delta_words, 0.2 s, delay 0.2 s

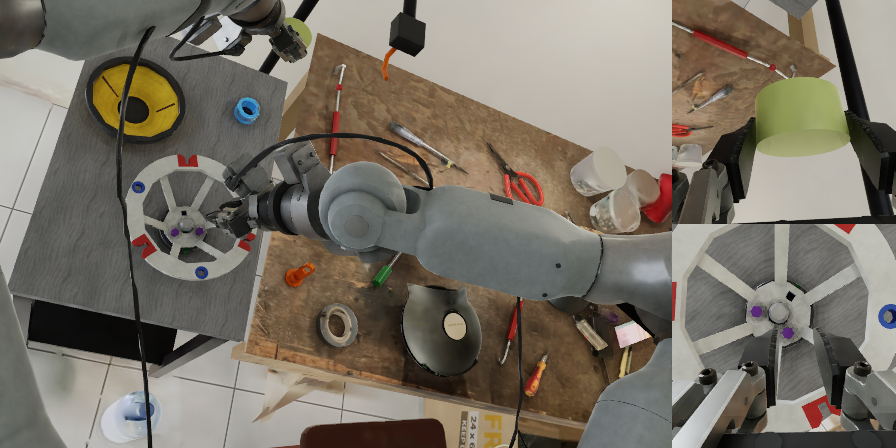R 211 809 327, -26 93 24, 70 1 72, 25. L 280 709 589, 59 71 39, -55 0 84, 55. Camera 926, 42 84 35, 90 -44 0

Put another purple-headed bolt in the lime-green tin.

R left 4 down 8 near 2 tipnear 1 ccw 1 tipright 1 open 1 L right 0 tipaway 0 close 41
